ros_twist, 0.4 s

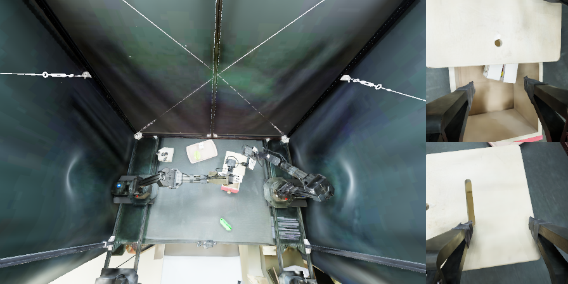R 203 -206 121, 22 66 -72, 95 -31 1, 60. L 81 -139 108, 36 -29 -89, -20 -95 23, 55. Camera -218 15 1241, 44 -2 -90, 2 -100 3

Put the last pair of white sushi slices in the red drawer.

right_twist: {linear: {x: -0.001, y: 0.002, z: 0.000}, angular: {x: 0.00, y: 0.00, z: 0.01}}
right_gripper: {position: 0.060}
left_twist: {linear: {x: 0.054, y: 0.082, z: 0.098}, angular: {x: 0.16, y: 0.01, z: -0.43}}
left_gripper: {position: 0.055}
